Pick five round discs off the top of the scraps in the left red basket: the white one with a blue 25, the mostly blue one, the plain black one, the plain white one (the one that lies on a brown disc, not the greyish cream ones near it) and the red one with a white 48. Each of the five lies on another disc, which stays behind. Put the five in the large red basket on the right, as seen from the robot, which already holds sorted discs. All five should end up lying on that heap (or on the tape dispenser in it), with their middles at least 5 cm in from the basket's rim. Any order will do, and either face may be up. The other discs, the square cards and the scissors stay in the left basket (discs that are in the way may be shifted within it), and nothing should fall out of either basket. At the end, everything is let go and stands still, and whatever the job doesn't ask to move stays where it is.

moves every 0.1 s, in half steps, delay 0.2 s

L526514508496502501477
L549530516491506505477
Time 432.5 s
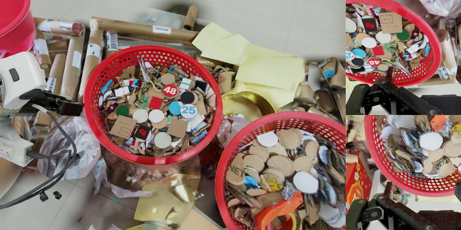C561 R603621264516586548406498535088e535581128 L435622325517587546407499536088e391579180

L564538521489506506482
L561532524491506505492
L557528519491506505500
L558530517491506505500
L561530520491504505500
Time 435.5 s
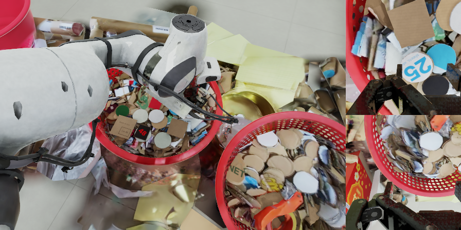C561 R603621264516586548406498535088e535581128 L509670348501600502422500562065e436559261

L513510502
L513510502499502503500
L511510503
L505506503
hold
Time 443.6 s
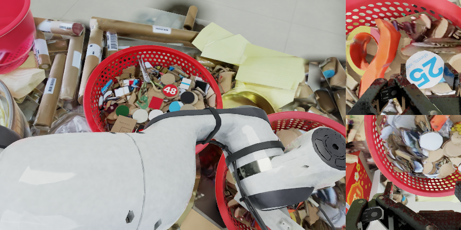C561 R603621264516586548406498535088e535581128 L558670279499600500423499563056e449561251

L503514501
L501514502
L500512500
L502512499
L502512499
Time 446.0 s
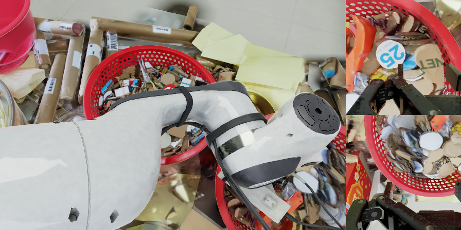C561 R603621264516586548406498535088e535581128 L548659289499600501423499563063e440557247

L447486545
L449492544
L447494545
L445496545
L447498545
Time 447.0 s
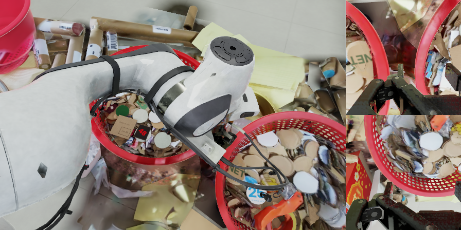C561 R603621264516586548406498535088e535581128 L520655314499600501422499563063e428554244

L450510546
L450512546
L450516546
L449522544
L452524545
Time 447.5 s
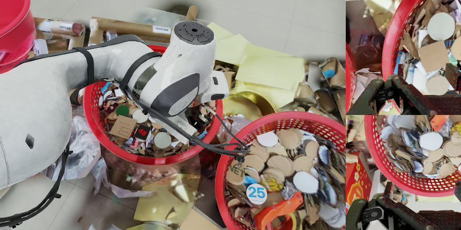C561 R603621264516586548406498535088e535581128 L507657326499600500422499563063e426554245

L452526547
L454530545
L455536542
L462536538
L477524526
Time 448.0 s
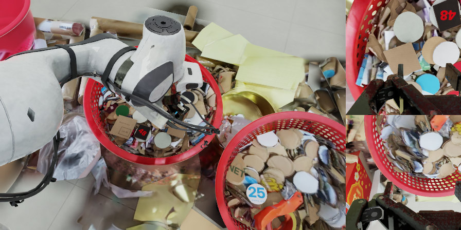C561 R603621264516586548406498535088e535581128 L494664338499600500422500563063e426554248

L485522518498500501500
L487524513
L484528516
L488522516
L492514509
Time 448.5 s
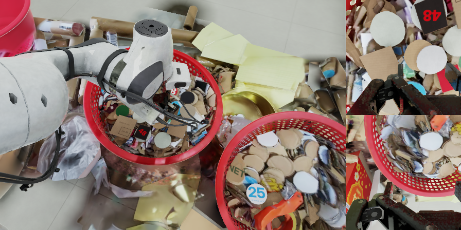C561 R603621264516586548406498535088e535581128 L488671343499600499422500563063e427555252

L494512508
L494514508
L494514506
L494514506
L494510506
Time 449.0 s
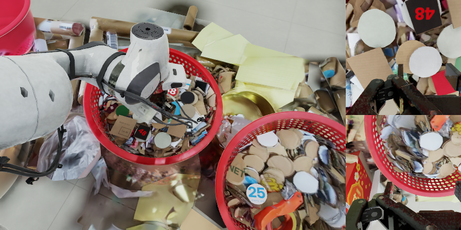C561 R603621264516586548406498535088e535581128 L486675346499600499422500563063e428556255

L497506505
hold
hold
hold
L502506499
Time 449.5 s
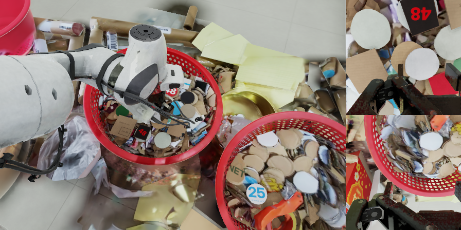C561 R603621264516586548406498535088e535581128 L485676346499600499422500563063e428556256

L499512498
L499518498
L500516500
L500514500
L500510500
L500508500
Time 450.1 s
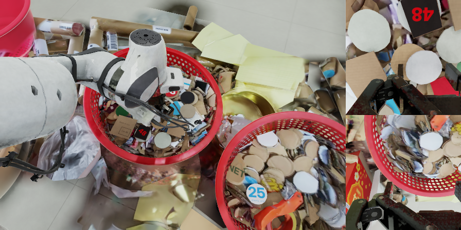C561 R603621264516586548406498535088e535581128 L484679346499600499422500563063e429556257

L500504500
hold
hold
hold
L500500500501500497482
L500500500499500498482
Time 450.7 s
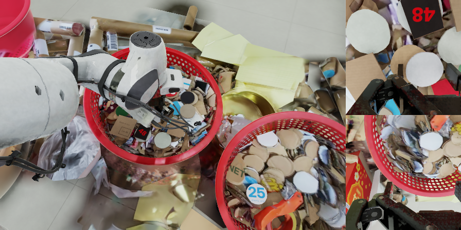C561 R603621264516586548406498535088e535581128 L484681346499600499422500563063e429557257

L499500498500500500486
L499500498500500500492
L500500500500500500492
L500500500500500500492
hold
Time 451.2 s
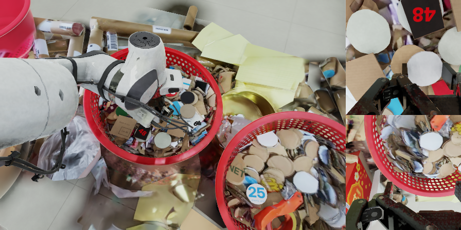C561 R603621264516586548406498535088e535581128 L484681346500600499423500563052e429556257

L500484500
L500468500
L521434487
L543414471
L567416455501498502490
L571430452
L565456460501496502490
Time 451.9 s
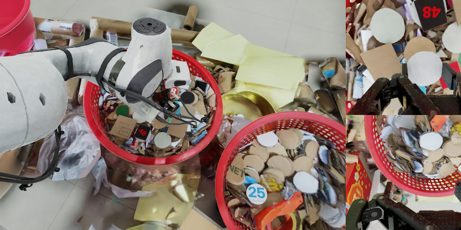C561 R603621264516586548406498535088e535581128 L491667342500600500422500563052e427555252

L558468466
L553472468
L531482479
L535484478
L543486476498498501490
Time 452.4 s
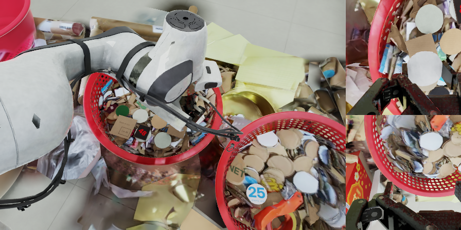C561 R603621264516586548406498535088e535581128 L506656332500600500421500562052e427554248

L564480463
L541486476
L536492480
L546492472500498500490
L567486459
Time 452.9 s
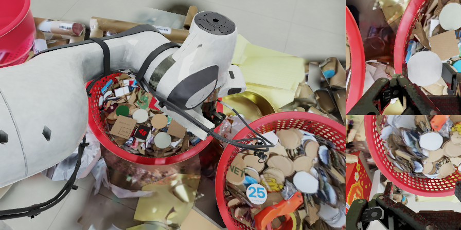C561 R603621264516586548406498535088e535581128 L517653325499600499421500561052e430555248

L541490476
L532494483
L546496474500498500490
L568494457
L543496476
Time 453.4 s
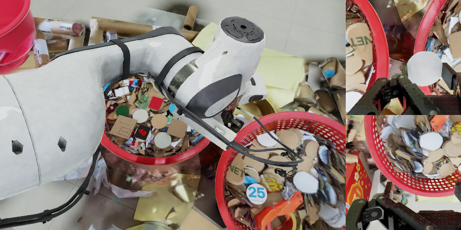C561 R603621264516586548406498535088e535581128 L528651318500600500420500560052e433555249

L535498484500498500490
L544500475
L566502457500498500490
L543502476
L537502484
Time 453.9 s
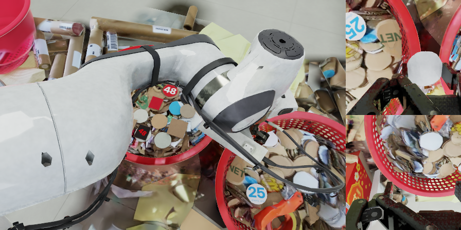C561 R603621264516586548406498535088e535581128 L542650309501600500419501559052e438557250

L545504477498498501490
L566510457
L543508478
L537510484503498501490
L541514476
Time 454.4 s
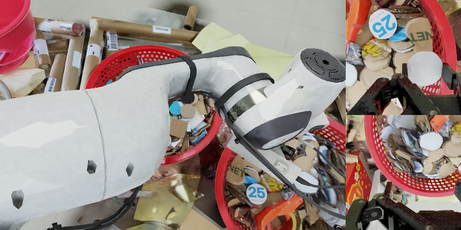C561 R603621264516586548406498535088e535581128 L554652301500600499419501558052e446560253

L557522462
L543518478
L525514494
L520518491500498500490
L525524486
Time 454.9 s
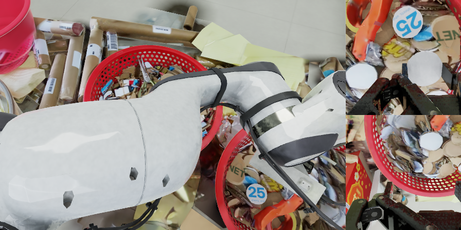C561 R603621264516586548406498535088e535581128 L564656295500600500418500558052e452564255

L522522491
L515512495
L511508496
L513510494
L511512496
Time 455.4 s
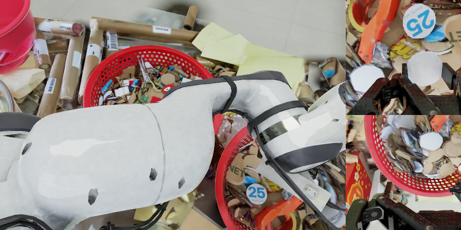C561 R603621264516586548406498535088e535581128 L568660292500600499418500557052e456566256

L511510496
L513508496
L510506497
L504504501
hold
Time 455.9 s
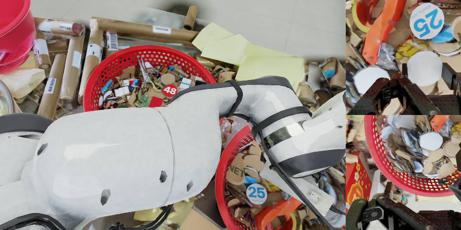C561 R603621264516586548406498535088e535581128 L570663291500600499418500557052e458567257

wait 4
L500506500
L500512500
L500514500
L500514500
L500512500
L500512500
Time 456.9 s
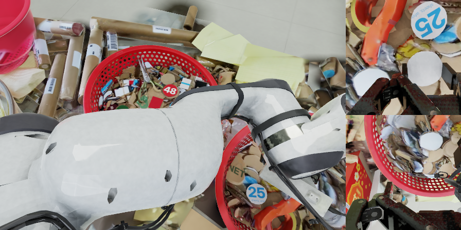C561 R603621264516586548406498535088e535581128 L571665291500600499418500557052e458568257

L500514500
L500514500
L500514500
L500514500
L500514500
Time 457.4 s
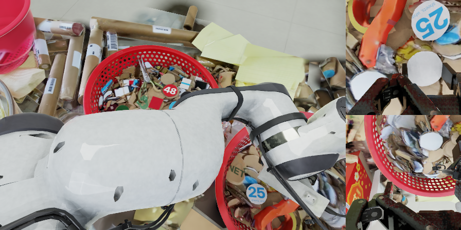C561 R603621264516586548406498535088e535581128 L571668291500600499418500557052e459569258

L499514498
L499514498
L500514500
L500512500
L500514500
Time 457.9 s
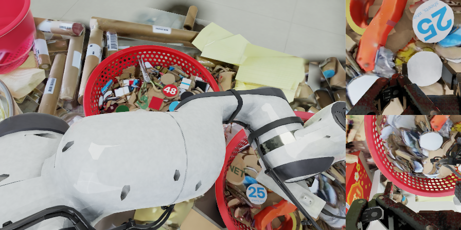C561 R603621264516586548406498535088e535581128 L571671291500600499418500557052e460569258

L500500500
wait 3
L500474500500500500514
L500446500500500500509
L483416518500496500509
L465408535498494501500
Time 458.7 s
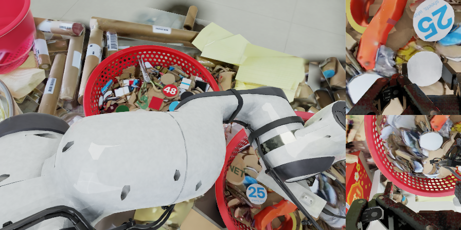C561 R603621264516586548406498535088e535581128 L571669291500600500418500557057e459569258

L448424559498494501500
L442440567498494501500
L448466561
L454478553498496501500
L457486548498496501500
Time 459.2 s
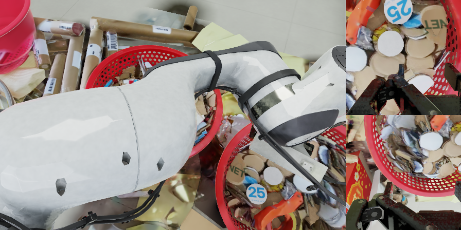C561 R603621264516586548406498535088e535581128 L561649305500600500415500552061e451564257

L473490528
L471494528499498498500
L466498536499496498500
L452496558
L469496535497498499500
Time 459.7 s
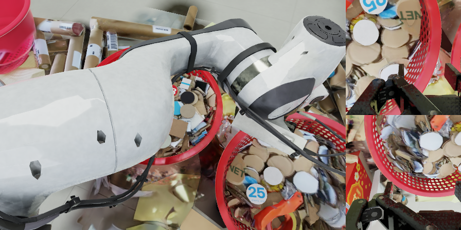C561 R603621264516586548406498535088e535581128 L552646315499600500413499549061e447562257

L475502527
L467506534500496500500
L450506558
L469502535
L477506526499498498500
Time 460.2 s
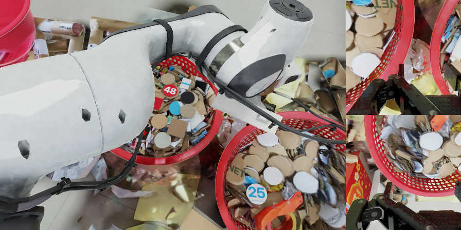C561 R603621264516586548406498535088e535581128 L542646328499600500411500546061e444561259

L470512537500496500500
L452518560500494500500
L471512535
L481514525499498498500
L471520535
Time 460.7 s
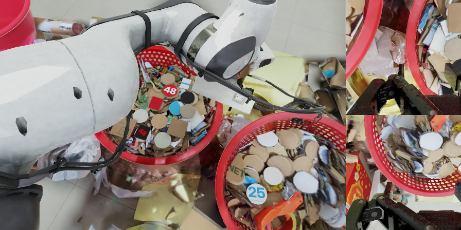C561 R603621264516586548406498535088e535581128 L533649339499600500410499543061e442561261

L455526557499496498500
L473518534
L483520525500498500500
L474528531500496500500
L459540553500494500500
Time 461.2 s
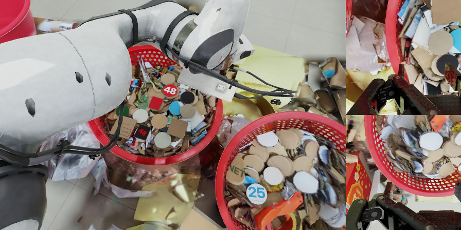C561 R603621264516586548406498535088e535581128 L526653348500600500409500541061e442562265

L475526533
L484526522499498498500
L481534525
L467550540499496498500
L481536527
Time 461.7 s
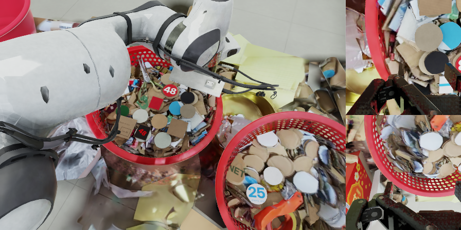C561 R603621264516586548406498535088e535581128 L519661357499600500407499537061e442564268

L493524511499498498500
L494524506
L489532512500498500500
L493528511
L496516508500498500500
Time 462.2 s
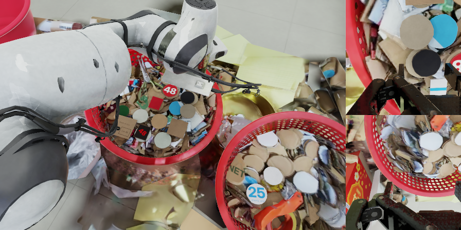C561 R603621264516586548406498535088e535581128 L514670363499600500406499535061e443566272

L496512506
L496514506
L497516505
L496514506
L494514506
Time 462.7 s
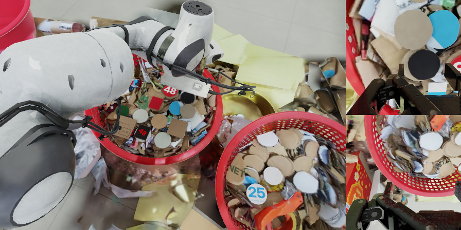C561 R603621264516586548406498535088e535581128 L513674364499600500406499534061e444568274

L495508504
hold
hold
hold
L500506500
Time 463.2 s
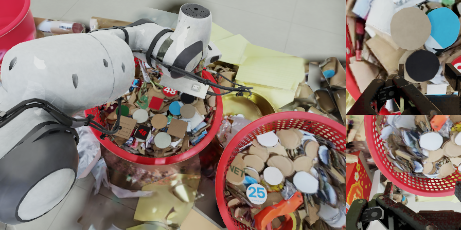C561 R603621264516586548406498535088e535581128 L512677365499600500406499534061e444569275

L500512500
L501516502
L501516502
L501512502
L501510502
L501508502
L501506502
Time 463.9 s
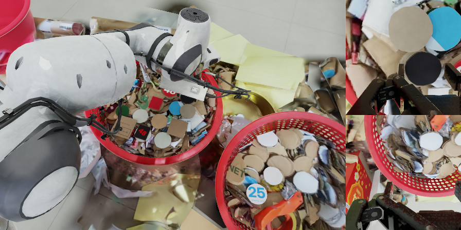C561 R603621264516586548406498535088e535581128 L512680366499600500406499534061e444569276

hold
hold
hold
L502502499499498498483
L502502499499498498483
L502502499500498500487
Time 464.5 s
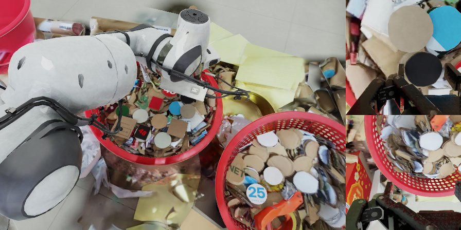C561 R603621264516586548406498535088e535581128 L512680366499600500406499534059e445569276

L499502498500500500492
L499502498500500500492
L499502498500500500492
hold
L499486498
L499470498
L510428484500504500490
L519398469500508500490
L531394448498510501490
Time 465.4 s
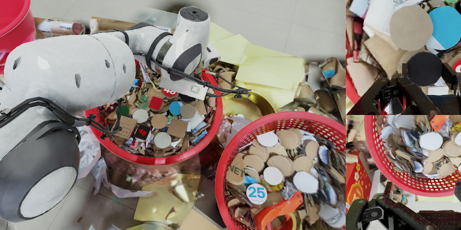C561 R603621264516586548406498535088e535581128 L512677365500600500406500534052e444568275

L535410440499510503490
L545430433498510501490
L549434425500510500490
L540448430500508500490
L533464441501506502490
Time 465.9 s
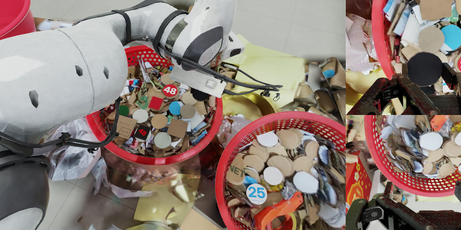C561 R603621264516586548406498535088e535581128 L523654351500600499410500543052e441562265

L529476448501506502490
L520482466
L520482464500504500490
L526484456500506500490
L538484437500506500490
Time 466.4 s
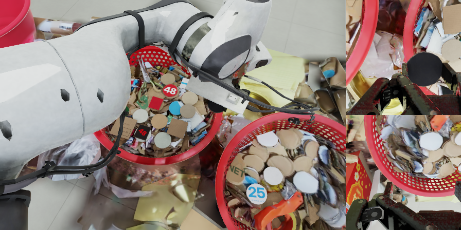C561 R603621264516586548406498535088e535581128 L531647337500600500412500548052e440560259

L524486457
L516492465500504500490
L526496458500506500490
L542496436500508500490
L526494458
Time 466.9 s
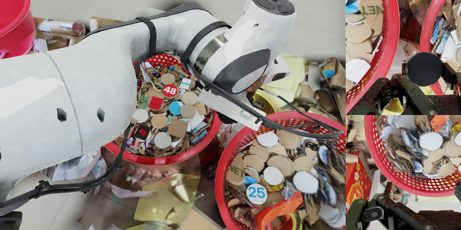C561 R603621264516586548406498535088e535581128 L539645325500600499415500552052e441559256

L517502469500502500490
L525508460500504500490
L540512436500508500490
L527508460
L519516473502502499490
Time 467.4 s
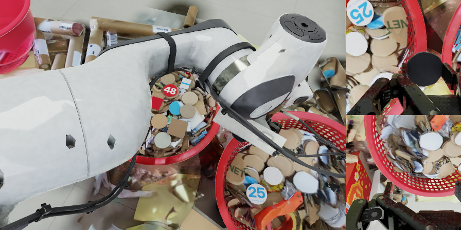C561 R603621264516586548406498535088e535581128 L547646312500600499417500556052e443559254

L524526469502504499490
L534536449500508500490
L525522467
L511520488
L506522492502502499490
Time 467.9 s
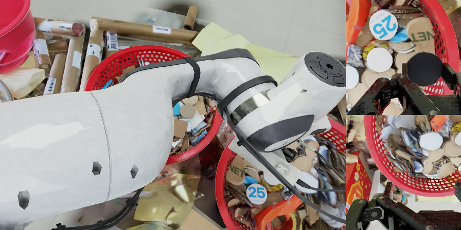C561 R603621264516586548406498535088e535581128 L554653300500600499420500560052e446560253

L510530486
L511522490502504499490
L507512496
L503510497
L503510495
